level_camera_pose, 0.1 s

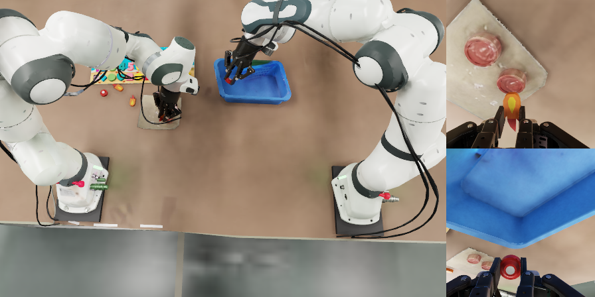R 26 1059 619, -44 77 -46, 72 0 -69, 29. L -239 1132 493, -33 88 -34, 73 0 -69, 21. Camera 1190, 0 95 30, 100 0 0
R506765405456577454572500431029 L440783373467588466573500431021

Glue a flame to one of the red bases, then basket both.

R506765405456577454572500431000 L440785374467588466572500431000
